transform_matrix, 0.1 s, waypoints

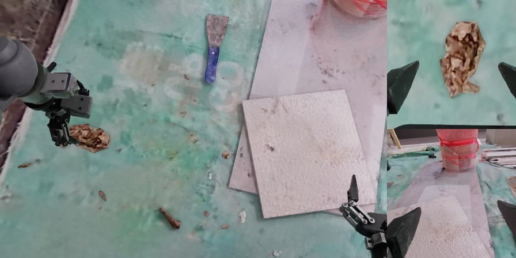R 417 -216 193, 95 14 -26, 15 -99 0, 88. L 392 426 73, 10 -20 -98, -98 -19 -6, 88. Camera 93 59 1028, 36 11 -93, 30 -96 0
right matrix: 0.262 0.149 0.954 0.417 0.039 -0.989 0.144 -0.216 0.964 0.000 -0.265 0.193; gripper: 0.088
left matrix: 0.168 -0.981 0.098 0.392 -0.962 -0.185 -0.199 0.426 0.213 -0.061 -0.975 0.073; gripper: 0.088

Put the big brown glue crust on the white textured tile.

left matrix: 0.145 -0.988 0.062 0.393 -0.971 -0.154 -0.184 0.430 0.191 -0.033 -0.981 0.064
